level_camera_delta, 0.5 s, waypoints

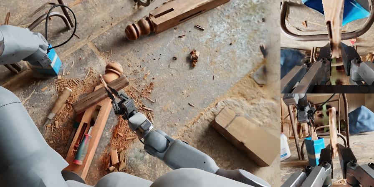R -134 919 346, -66 -7 74, 74 6 67, 11. L -478 920 569, -40 74 55, -78 4 -62, 15. Camera 1199, 0 94 33, 100 0 0

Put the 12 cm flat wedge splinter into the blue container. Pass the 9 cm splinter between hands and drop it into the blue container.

R499496502500500500489 L502543503501500500485
